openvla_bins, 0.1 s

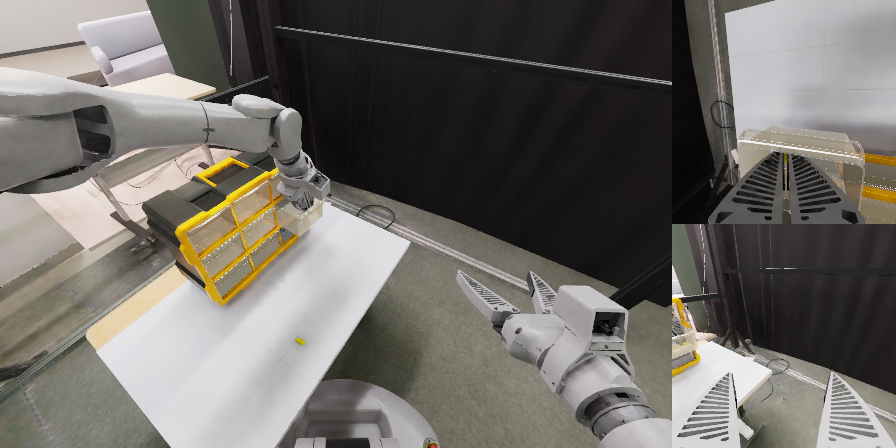R 297 100 504, 3 -40 92, 100 2 -2, 119. L -85 -44 821, 9 45 89, -55 76 -34, 4. Base. Camera 707, 0 -71 -70

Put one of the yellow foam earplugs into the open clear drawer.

128 128 128 128 128 128 253 128 129 129 128 128 128 51 128 128 128
